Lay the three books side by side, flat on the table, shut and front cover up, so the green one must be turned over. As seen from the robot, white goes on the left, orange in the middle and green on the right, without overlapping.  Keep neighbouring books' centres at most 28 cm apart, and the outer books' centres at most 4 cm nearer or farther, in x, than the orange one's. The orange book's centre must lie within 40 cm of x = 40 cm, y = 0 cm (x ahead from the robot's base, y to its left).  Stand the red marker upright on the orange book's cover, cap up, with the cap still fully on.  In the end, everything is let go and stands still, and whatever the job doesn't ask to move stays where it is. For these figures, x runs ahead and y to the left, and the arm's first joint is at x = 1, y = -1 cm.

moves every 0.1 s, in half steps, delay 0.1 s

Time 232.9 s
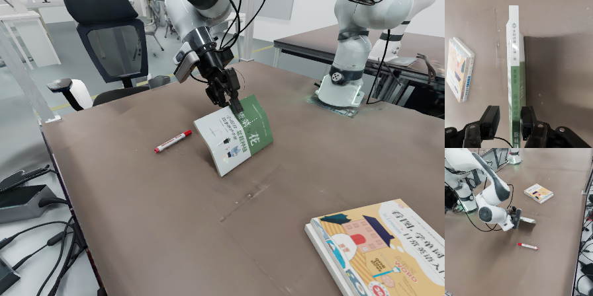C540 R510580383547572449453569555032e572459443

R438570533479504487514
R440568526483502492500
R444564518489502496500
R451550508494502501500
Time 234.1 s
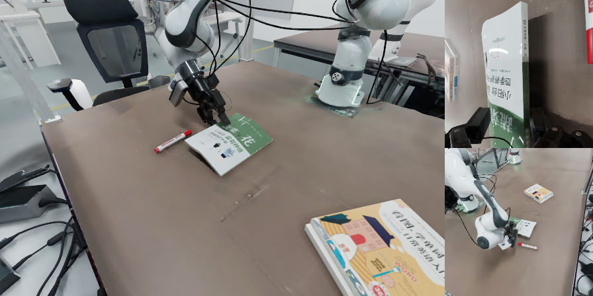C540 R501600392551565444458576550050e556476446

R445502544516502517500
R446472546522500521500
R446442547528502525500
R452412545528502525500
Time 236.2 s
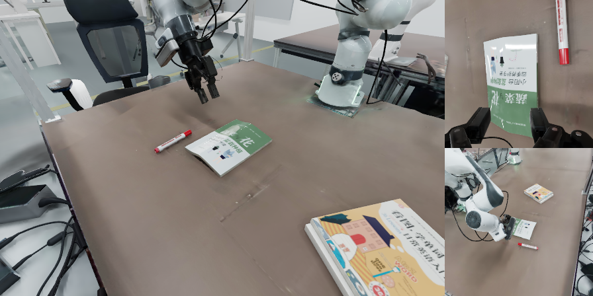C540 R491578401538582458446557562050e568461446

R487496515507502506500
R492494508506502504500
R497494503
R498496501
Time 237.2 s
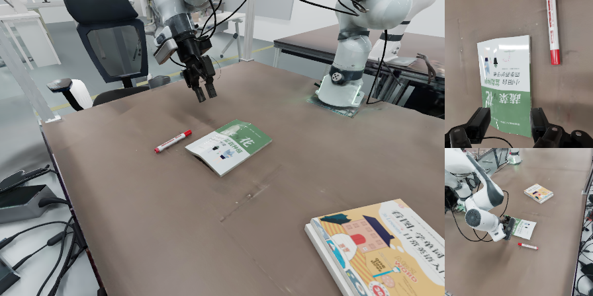C540 R489578403535585460444553564050e569461445

hold
hold
hold
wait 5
R502500490e501500497
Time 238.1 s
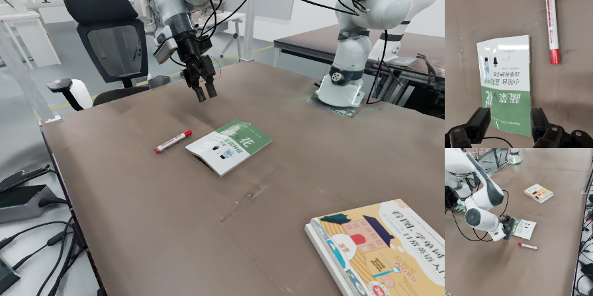C540 R489578403535585460445553564050e569461445

R510506463503492503500e501502482
R523512418509482505500e505506461
R540520367514470507500e509510435
R560526317520458511500e514516411
R581532275522450516500e520524391
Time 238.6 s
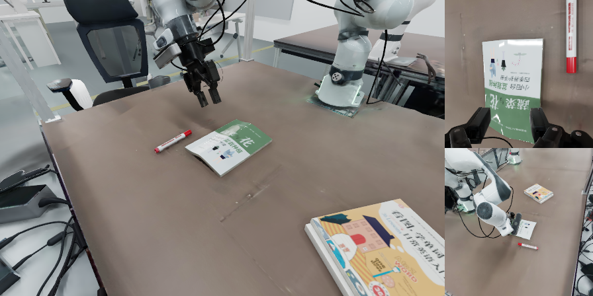C540 R493579392536587468437549561050e571461439

R603538246522444521500e529532376
R572532314515458515500e516532408
R587538305514456518500e522538401
R611542294511450521500e532544394
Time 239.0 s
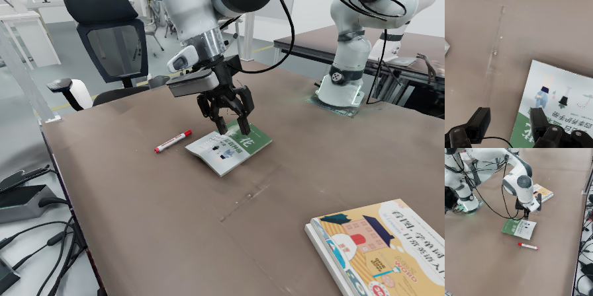C540 R511582357533593487419535546050e578461424

R654544258511440526500e553550381
R624538309506456519500e539544404
R656536301505454522500e555546402
R674534308501450523500e567548408
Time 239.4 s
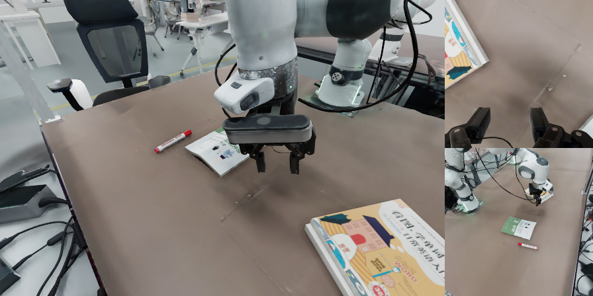C540 R534585326523597500405522524050e588464410

R710532301500444524500e582548408
R661528349499460518500e560544428
R673528361496462517500e566544432
R666528380496464515500e564544442
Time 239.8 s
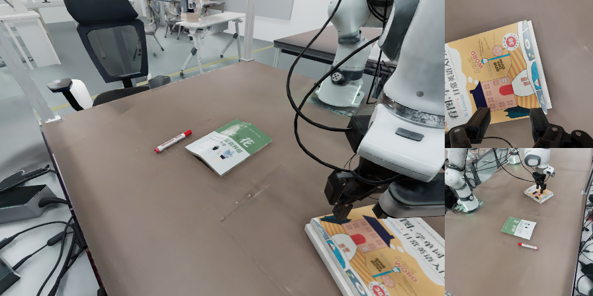C540 R566586300510599503401510499050e601467400

R668526390493464514500e565542448
R656524403494468511500e558540453
R611524430497478508500e540538463
R551524456500488504500e516534471
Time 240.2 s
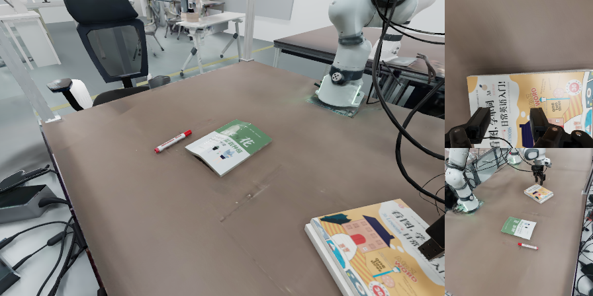C540 R593587286502600501402502480050e612469394

R502522475
R479522483
R478522485
R483522486
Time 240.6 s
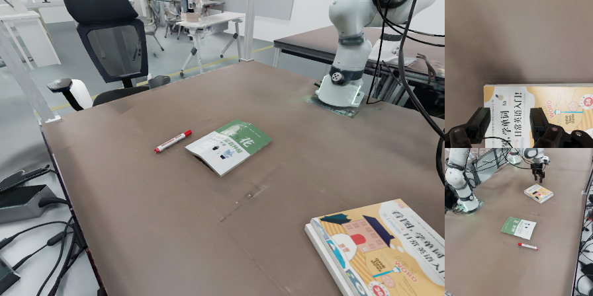C540 R599587283499600500403499476050e615470393

R485522485
R487522484
R487520486
R493516488
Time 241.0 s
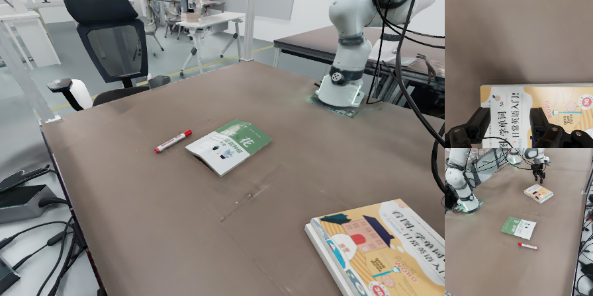C540 R598588283499600500403499476050e614471393

R493512490
R495510489
R495508489
R495508489
R494510492
R494510492
R494510492
R494512492
R494512492
R494510492
R494510492
R494510492
R494510492
R495510493
R497510493
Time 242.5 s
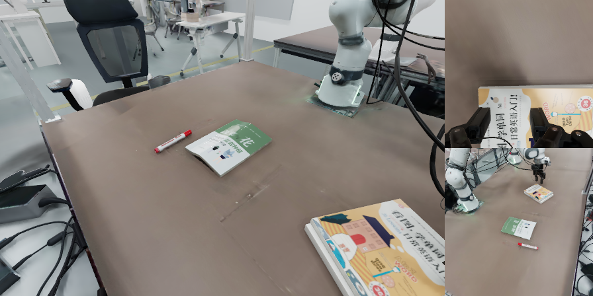C540 R597589282499600500403499477050e614472392

R498508496
R501504497
hold
R512510473501498497514
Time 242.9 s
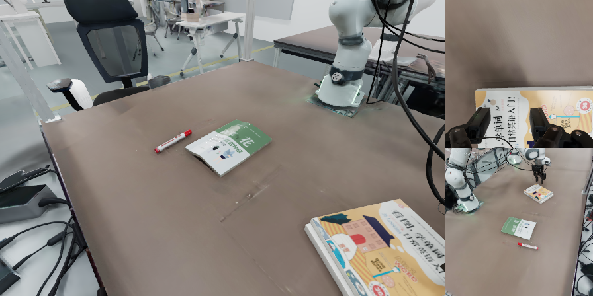C540 R596590281499600500403499477050e614473391

R521518447501496497514
R524524435501494497514
R524548431502496499505
R521568432
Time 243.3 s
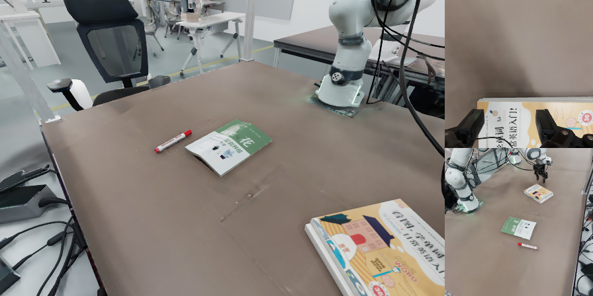C540 R599591276500600499403500475064e613478388

R516570443
R512576462
R508576479
R504568494
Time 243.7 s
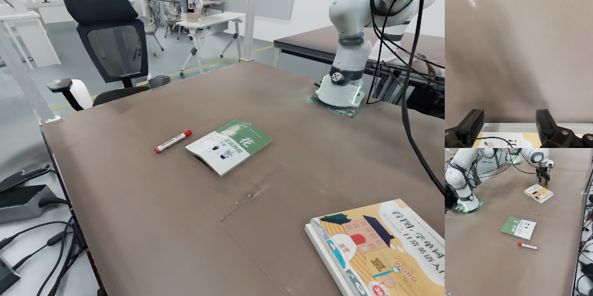C540 R600601269501600499403500474064e613490382

R504558498
R502530504
R498508510
R496492517
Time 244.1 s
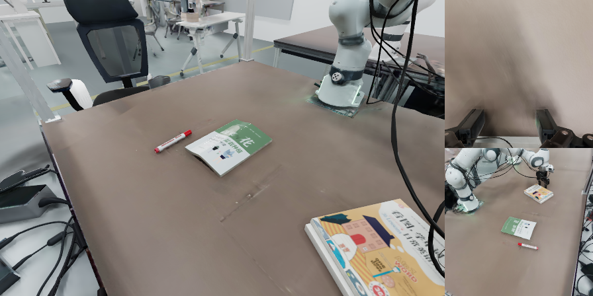C540 R600610269501600501403501474064e613495380

R494484527
R494480535500500500500
R495478544502498499500
R497478549502492499500
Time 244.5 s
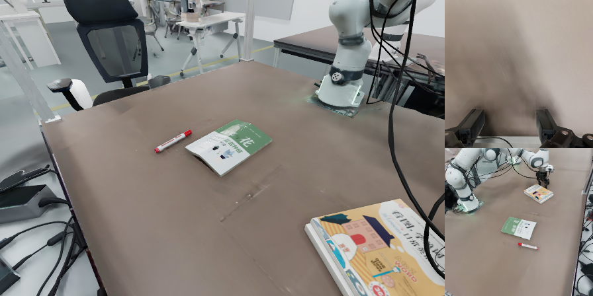C540 R600610270500600500403500474064e613494381

R503480551502488499500
R506484554500484500500
R509486555500482500500
R509488560500482500500
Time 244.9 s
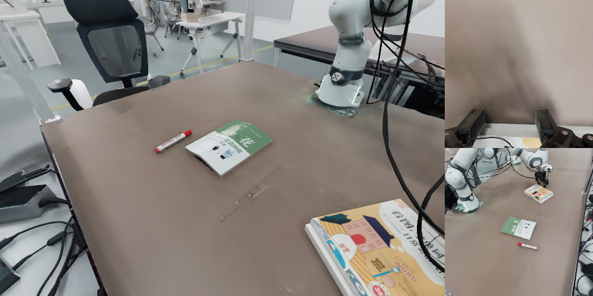C540 R599609274500600500405500470064e613489382

R507490567504480498500
R504490570504480498500
R503490573504478498500
R500490574504478498500
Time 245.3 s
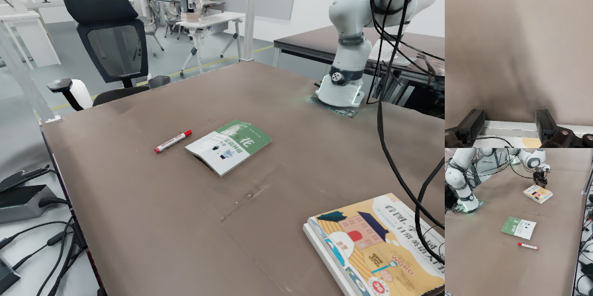C540 R600609278500600499407499463064e613484385

R499490579504476498500
R498490580504476498500
R497490582504476498500
R495488583502476499500
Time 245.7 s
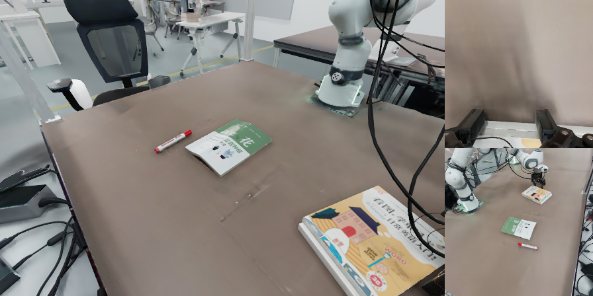C540 R600609284500600499412500453064e612479387

R491488585503474501500
R490488587503472501500
R488488588504472500500
R485488590504472498500
